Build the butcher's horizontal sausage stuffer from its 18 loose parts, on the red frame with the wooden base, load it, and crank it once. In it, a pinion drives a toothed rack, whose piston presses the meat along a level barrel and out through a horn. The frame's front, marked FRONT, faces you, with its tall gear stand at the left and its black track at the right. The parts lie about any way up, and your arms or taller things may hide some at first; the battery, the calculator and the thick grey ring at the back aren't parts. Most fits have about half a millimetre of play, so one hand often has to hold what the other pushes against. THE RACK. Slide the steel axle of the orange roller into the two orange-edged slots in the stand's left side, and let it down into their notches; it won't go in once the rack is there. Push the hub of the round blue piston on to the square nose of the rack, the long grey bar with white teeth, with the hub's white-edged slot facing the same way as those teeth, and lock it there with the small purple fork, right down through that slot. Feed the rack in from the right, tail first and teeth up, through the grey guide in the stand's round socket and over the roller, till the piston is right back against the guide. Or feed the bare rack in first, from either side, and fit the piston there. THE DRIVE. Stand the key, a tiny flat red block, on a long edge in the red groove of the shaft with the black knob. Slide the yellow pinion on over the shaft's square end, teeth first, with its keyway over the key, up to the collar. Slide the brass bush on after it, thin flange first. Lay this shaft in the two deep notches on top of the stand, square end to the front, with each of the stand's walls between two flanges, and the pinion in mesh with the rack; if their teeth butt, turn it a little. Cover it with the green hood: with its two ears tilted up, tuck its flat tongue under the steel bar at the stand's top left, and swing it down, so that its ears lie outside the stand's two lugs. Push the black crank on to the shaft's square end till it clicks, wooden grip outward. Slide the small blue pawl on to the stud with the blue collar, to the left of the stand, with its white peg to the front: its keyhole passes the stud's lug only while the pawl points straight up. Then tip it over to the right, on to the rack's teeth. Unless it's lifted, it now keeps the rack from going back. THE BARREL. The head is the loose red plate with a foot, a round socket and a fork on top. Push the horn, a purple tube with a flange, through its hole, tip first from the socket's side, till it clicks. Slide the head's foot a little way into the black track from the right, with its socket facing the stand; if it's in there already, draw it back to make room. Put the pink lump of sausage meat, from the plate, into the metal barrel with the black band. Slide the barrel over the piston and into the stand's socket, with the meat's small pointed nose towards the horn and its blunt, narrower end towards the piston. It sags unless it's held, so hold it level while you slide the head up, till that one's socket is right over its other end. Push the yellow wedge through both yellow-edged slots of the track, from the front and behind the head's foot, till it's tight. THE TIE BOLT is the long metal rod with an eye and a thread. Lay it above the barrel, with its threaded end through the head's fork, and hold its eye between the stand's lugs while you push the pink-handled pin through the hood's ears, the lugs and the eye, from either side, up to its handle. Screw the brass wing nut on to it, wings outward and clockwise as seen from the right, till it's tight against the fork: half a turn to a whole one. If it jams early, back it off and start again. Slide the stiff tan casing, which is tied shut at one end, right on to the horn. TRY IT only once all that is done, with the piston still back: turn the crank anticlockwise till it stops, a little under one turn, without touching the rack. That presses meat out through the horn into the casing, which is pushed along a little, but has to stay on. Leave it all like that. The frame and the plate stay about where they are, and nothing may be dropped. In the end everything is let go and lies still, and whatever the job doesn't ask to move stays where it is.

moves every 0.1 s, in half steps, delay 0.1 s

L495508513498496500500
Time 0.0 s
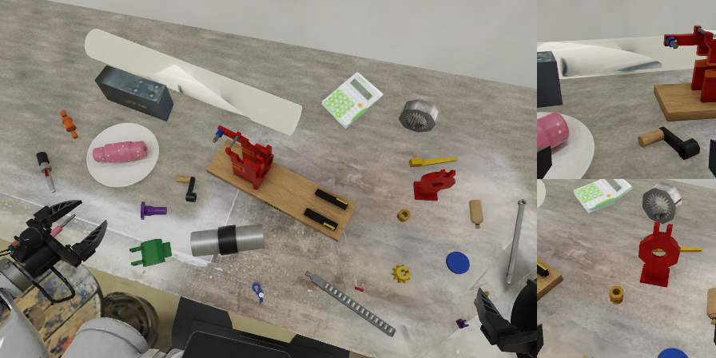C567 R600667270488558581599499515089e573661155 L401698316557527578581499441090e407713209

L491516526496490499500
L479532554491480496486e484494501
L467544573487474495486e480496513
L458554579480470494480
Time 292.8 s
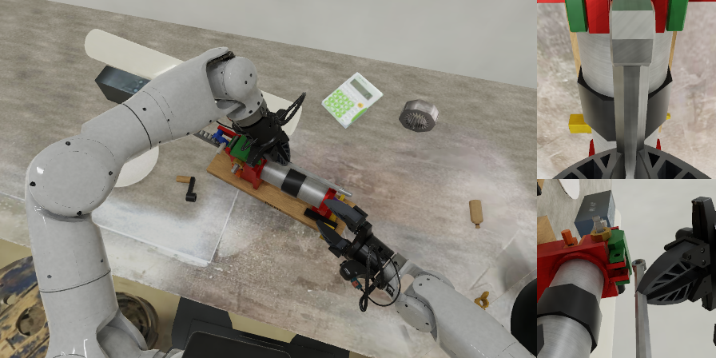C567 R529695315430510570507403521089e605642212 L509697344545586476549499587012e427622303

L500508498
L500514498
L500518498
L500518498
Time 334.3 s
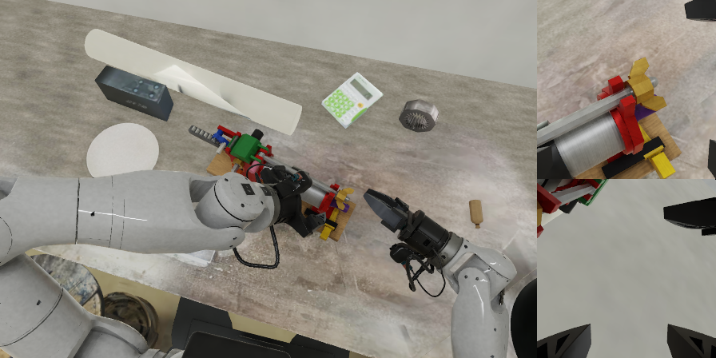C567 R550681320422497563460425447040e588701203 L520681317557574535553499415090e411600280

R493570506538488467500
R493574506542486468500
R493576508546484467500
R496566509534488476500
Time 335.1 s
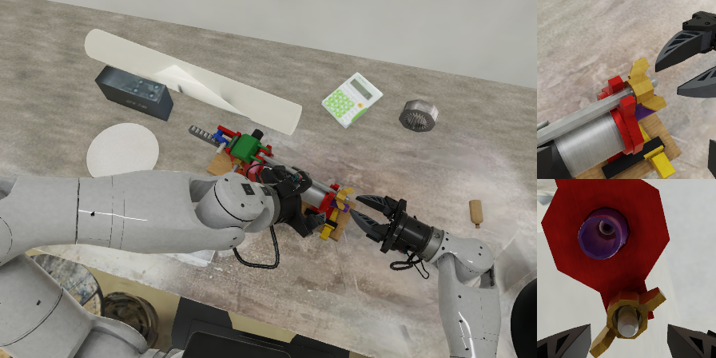C567 R548702322413499550452474416040e591700211 L520681317557574535553499415090e411600280

hold
hold
hold
R491502504497500503500
R484502510495500505500
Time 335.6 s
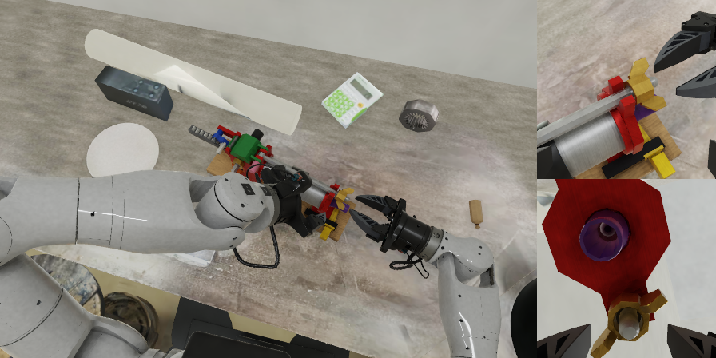C567 R548702322413500550452473416040e591700212 L520681317557574535553499415090e411600280

R468500515495498505500
R458498522495498505500
R463498518
R472500512
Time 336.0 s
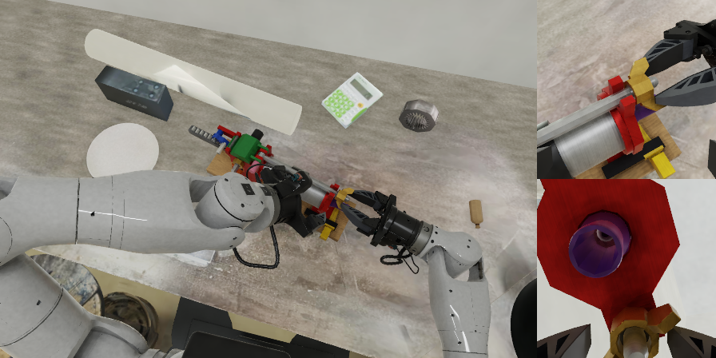C567 R542703326413499550453469417040e589702214 L520681317557574535553499415090e411600280

R485500505500500500460
R492500500500498500460
R498500500500500500474
R500502500500500500476
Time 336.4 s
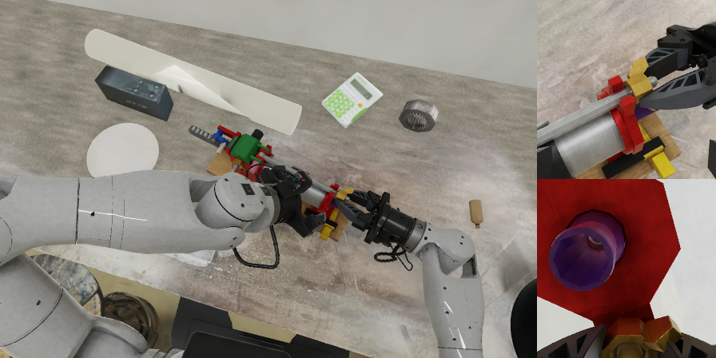C567 R540702327413498549454469417025e589703216 L520681317557574535553499415090e411600280

R500502500500500500476
R500502500500500500476
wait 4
R500500500491502504490
R500500500481502506490
R500500500465500516490
R500500500452500525490
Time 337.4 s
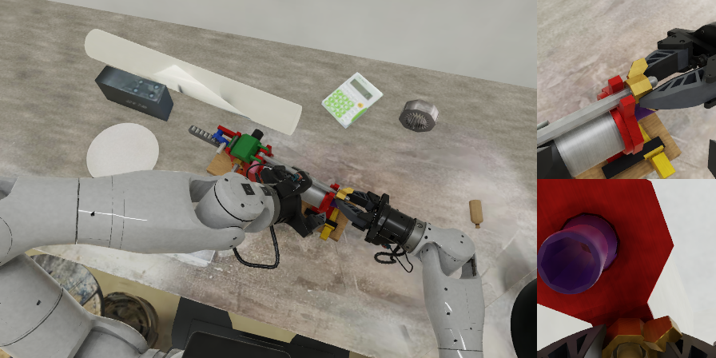C567 R540702327413499549455458421025e589703215 L520681317557574535553499415090e411600280

R500500500449500528490
R500500500449500530490
R500500502462500523490
R500500500476500513490e514484497
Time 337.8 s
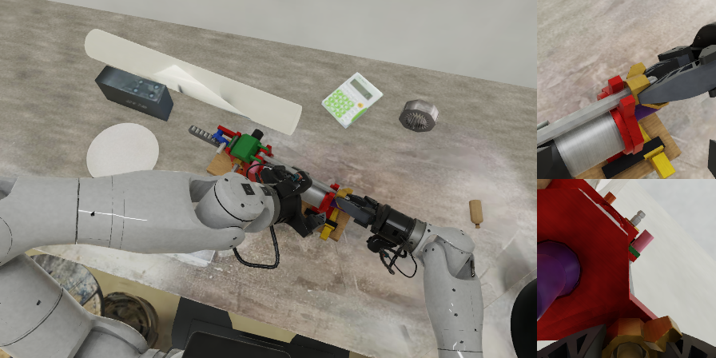C567 R540702327413500549467427440025e588703215 L520681317557574535553499415090e411600280

R500500500489502506490e516482497
hold
hold
hold
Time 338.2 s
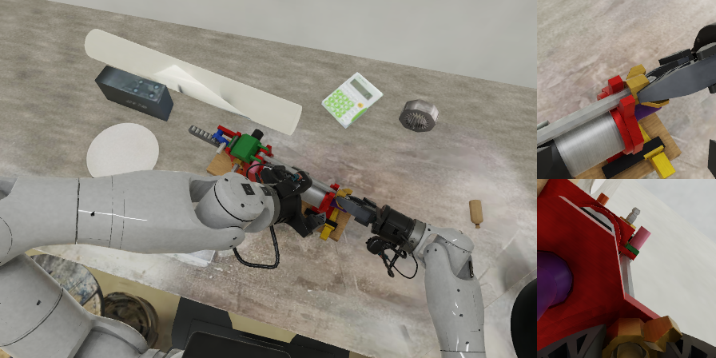C567 R540702327413499550471419449025e590701214 L520681317557574535553499415090e411600280

hold
R500500500500500498517
R500500500500500498517
R500498500500498500514
hold
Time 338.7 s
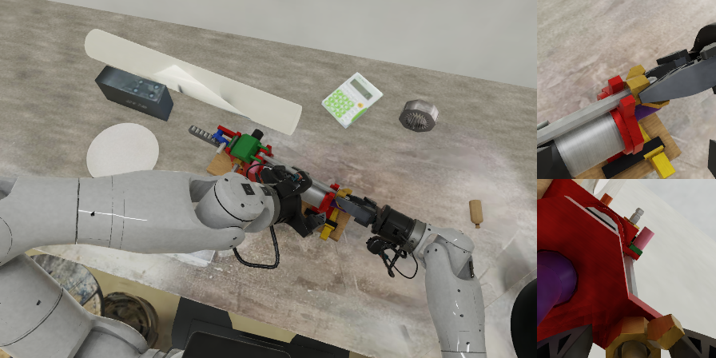C567 R540703327414500550470419449040e590701214 L520681317557574535553499415090e411600280

hold
hold
hold
R514500491
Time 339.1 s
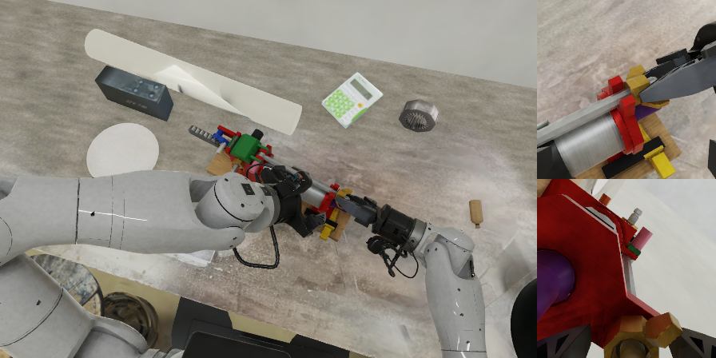C567 R540702327413500550471419449041e590701214 L520681317557574535553499415090e411600280

R527500484
R537502482
R537502480e527462482
R522502489e520470489
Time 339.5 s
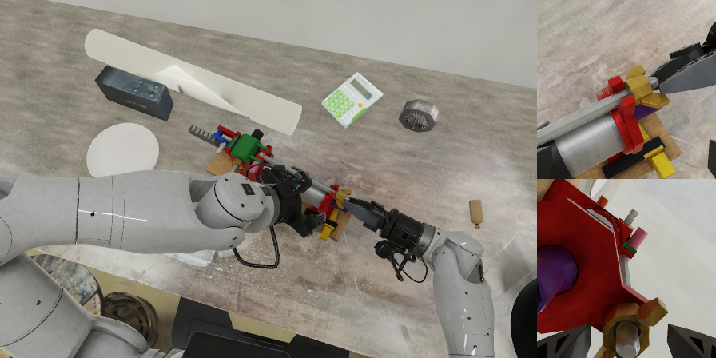C567 R545702324413499549472419448041e592698213 L520681317557574535553499415090e411600280

R507506496
hold
hold
hold
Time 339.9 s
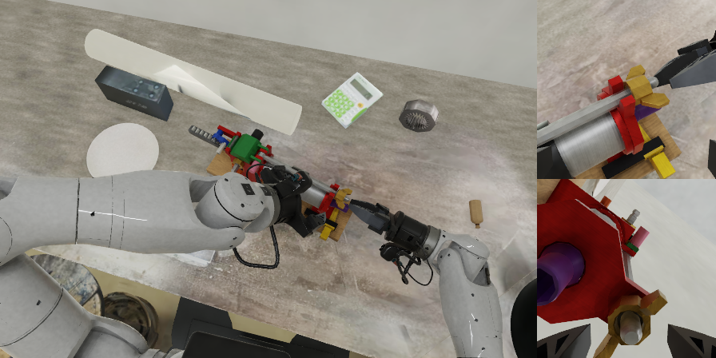C567 R547702323413500549471419449041e594695212 L520681317557574535553499415090e411600280

hold
R491500504
R483502508504502501500
R468500515506502501500
R457500520
R463496516
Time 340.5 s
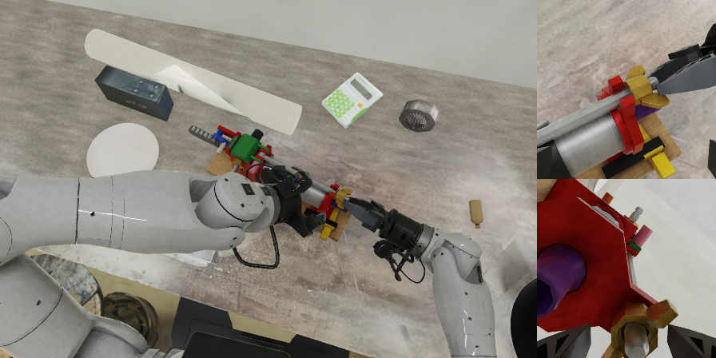C567 R544703325414499551470420448041e593697212 L520681317557574535553499415090e411600280

R472496512e499502515
R485498507500498502460e504496509
R494500501502498500460
R502500500502500500474
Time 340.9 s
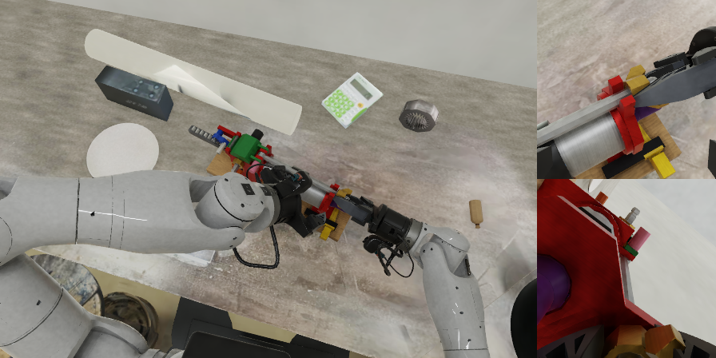C567 R538702327413498550471421446026e592698215 L520681317557574535553499415090e411600280

R502500500500502500475
R500500500500502500475
R500500500500500500475
hold
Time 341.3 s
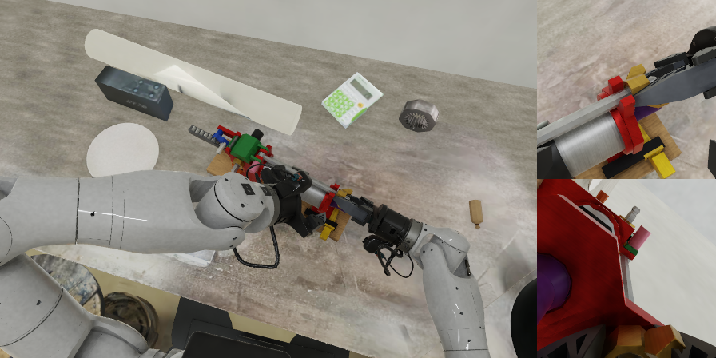C567 R538702327414498550471421446025e592698215 L520681317557574535553499415090e411600280

hold
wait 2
R500500500490500502490
R502500500483498506490
R502500502468498515490
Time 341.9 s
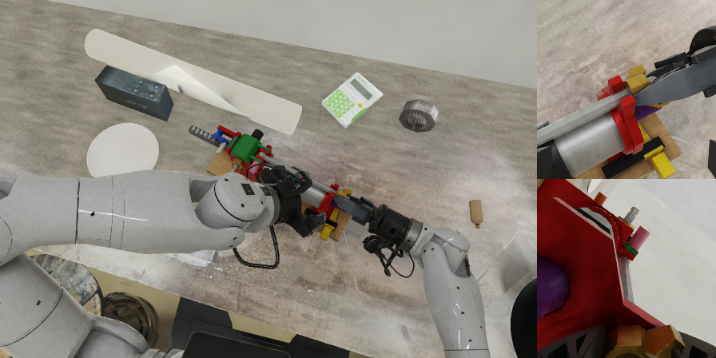C567 R538702327413499550473418450025e592698215 L520681317557574535553499415090e411600280

R502500502454500524490
R500500502451502527490e520472500
R500500502449500528490e529456502
R500502500448498526490
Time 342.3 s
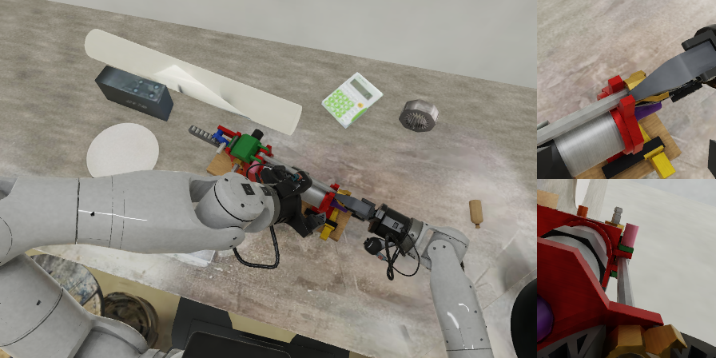C567 R538702327413499550490402480025e594696215 L520681317557574535553499415090e411600280

R500502500452500525490
R502502500465500518490
R502502500478500511490
R500502502489500505490
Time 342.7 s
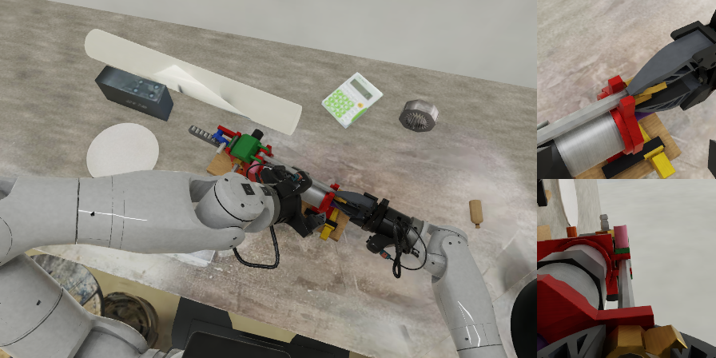C567 R538702327413499549506401509025e598690216 L520681317557574535553499415090e411600280

Re507486503
Re506488501
hold
hold
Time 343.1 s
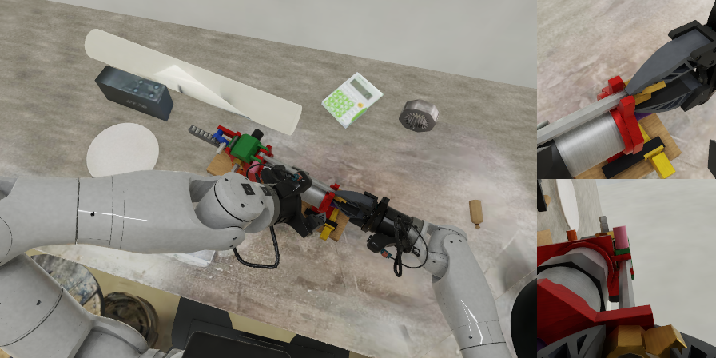C567 R538702328413500549508401514025e599687217 L520681317557574535553499415090e411600280

hold
R502500500500502500517
R502500500500502500517
R500500500500500500513
hold
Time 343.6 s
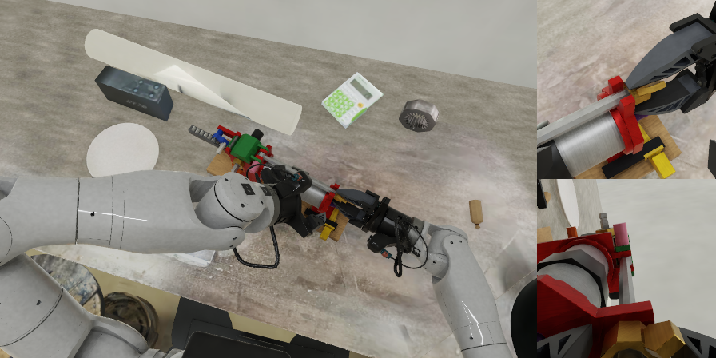C567 R538702328413500550508401514039e599687217 L520681317557574535553499415090e411600280

hold
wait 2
R512500491
R527500484
R535502480490508500500
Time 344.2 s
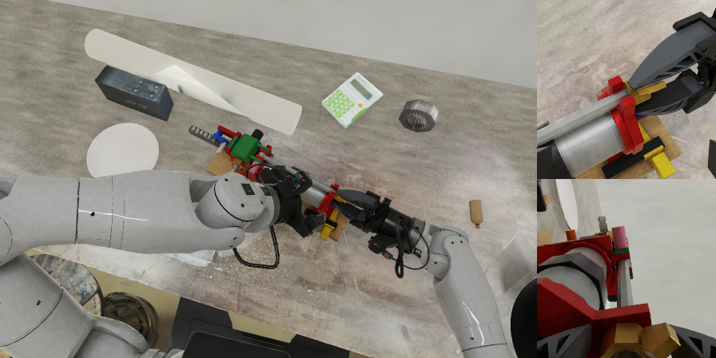C567 R539702327413500549508401513040e600685216 L520681317557574535553499415090e411600280

R532502479480516502500
R518504480471518506500
R509508484461520510500
R504506489459514517500
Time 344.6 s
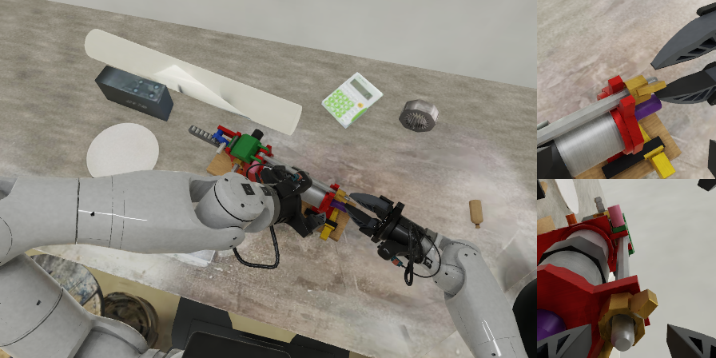C567 R545702324418503558513404525040e603676210 L520681317557574535553499415090e411600280

R504506491460508523500
R505504497465502528505
R504502499468494530505
R504500501471488529500
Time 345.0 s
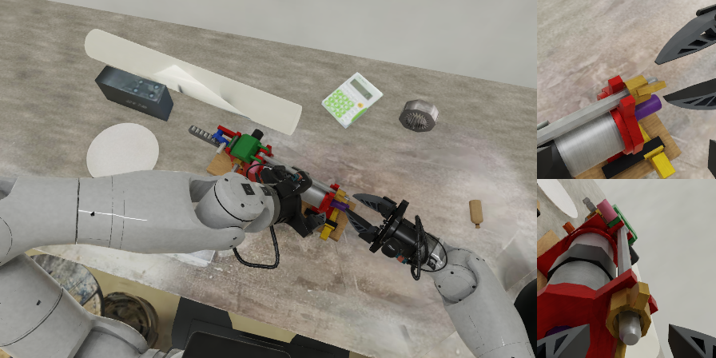C567 R546703322421507560533421552043e604670208 L520681317557574535553499415090e411600280

R504498501476486530500
R505498503481486525500
R503500503485488518500
R503498503494494510500
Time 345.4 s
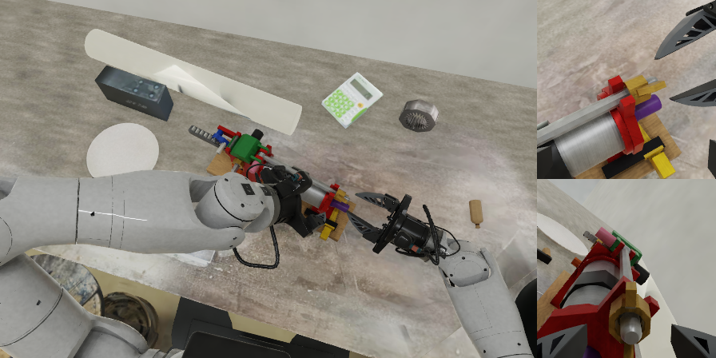C567 R547702322414501551539439568044e603676213 L520681317557574535553499415090e411600280

Re494516499
Re495512497
hold
hold
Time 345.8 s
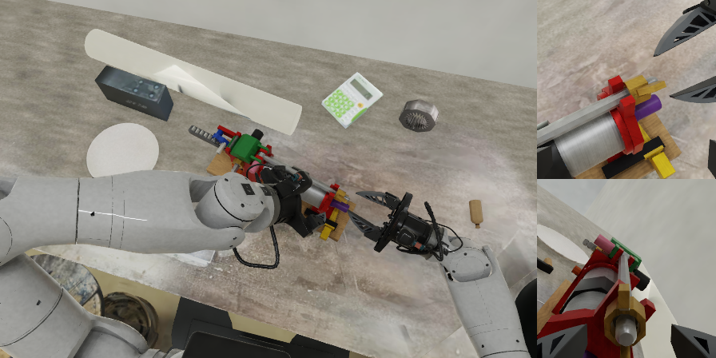C567 R547702323413499549540441570044e602679214 L520681317557574535553499415090e411600280

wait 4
R491502504502502500500
R483502508
R468498513504500501500
R460498521
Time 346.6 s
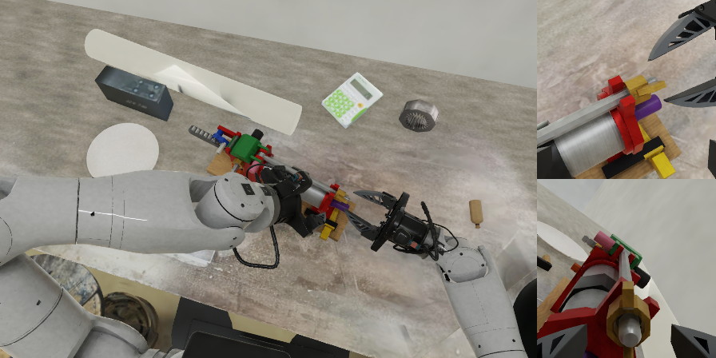C567 R545703324414500550540440569044e602680214 L520681317557574535553499415090e411600280

R463494520
R474494514
R487496507502500500460e492518502
R492496502502500500460e493514497
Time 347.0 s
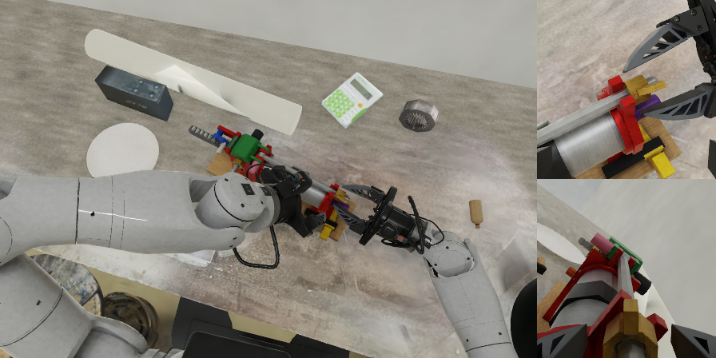C567 R539703327414499550540439568037e600684217 L520681317557574535553499415090e411600280

R498496500500500502470
R498496498500500502476
R498496498500500502476
R498496500500500500476
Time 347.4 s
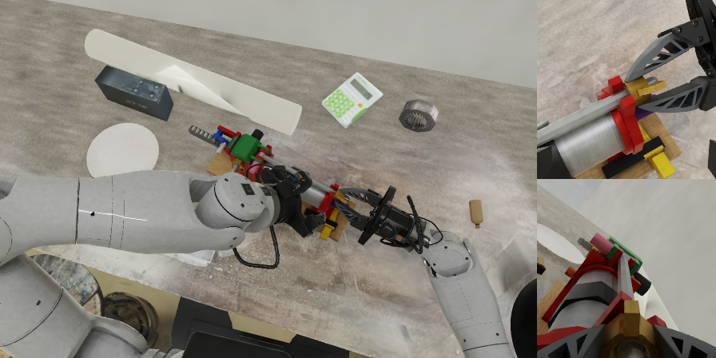C567 R539703327414499551541439568025e600686216 L520681317557574535553499415090e411600280

R498496500
R498496498
R498496498
R498496498
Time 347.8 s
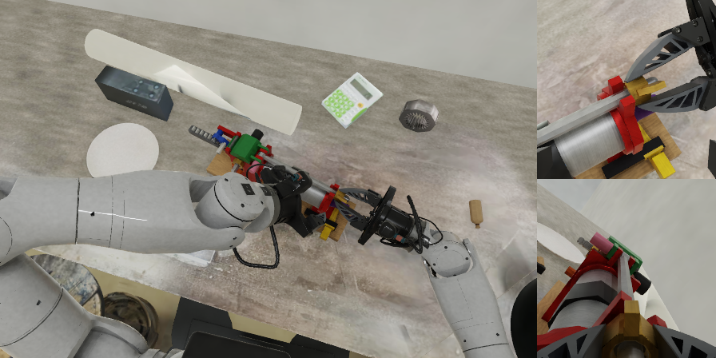C567 R539703327414499551541439568025e600686216 L520681317557574535553499415090e411600280

R498496500
R498496500
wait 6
R500500500493498504490
R500500500483498508490
R500502500467498517490
R500502500456500524490
R500502500451500527490
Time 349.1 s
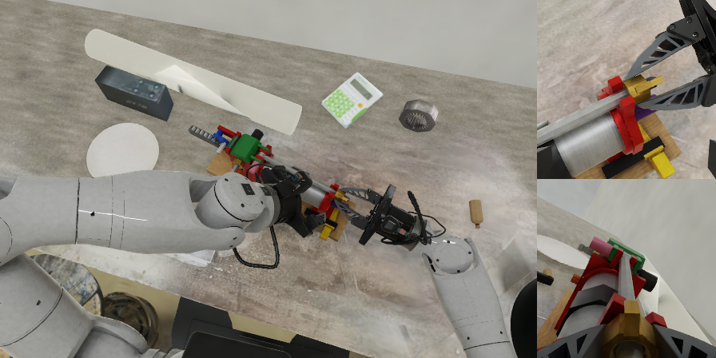C567 R539703327413500550545457578025e600685217 L520681317557574535553499415090e411600280

R500500500449500530490
R500500500449500530490e494514501
R500500500447500530490e492516500
R500498500448500532490
